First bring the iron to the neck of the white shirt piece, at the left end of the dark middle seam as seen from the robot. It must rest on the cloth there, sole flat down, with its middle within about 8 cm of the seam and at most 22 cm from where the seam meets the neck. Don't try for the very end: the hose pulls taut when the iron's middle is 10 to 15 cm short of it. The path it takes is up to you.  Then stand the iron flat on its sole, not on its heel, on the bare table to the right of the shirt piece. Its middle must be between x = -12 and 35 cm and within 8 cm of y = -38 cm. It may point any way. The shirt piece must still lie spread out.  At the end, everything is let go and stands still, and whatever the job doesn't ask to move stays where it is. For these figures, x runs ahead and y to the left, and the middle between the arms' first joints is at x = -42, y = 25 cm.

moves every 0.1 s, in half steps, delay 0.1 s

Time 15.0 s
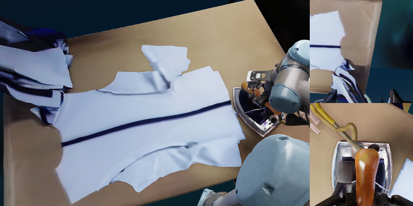C566 R602722348500600499425499434026 L388635278485587547405501469088

R496456504
R494452504
R494454504
R496464504
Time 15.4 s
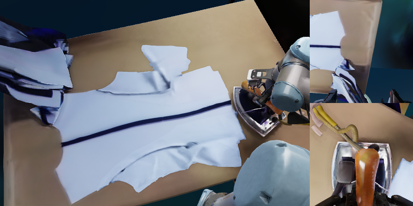C566 R601718347499600498425498434026 L388635278485587547405501469088

R498474504
R500482504
R500486504
R502490504
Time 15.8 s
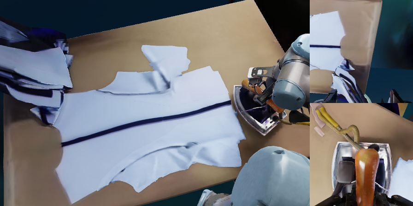C566 R600716347500600498425498434026 L388635278485587547405501469088

R502494504
hold
hold
hold
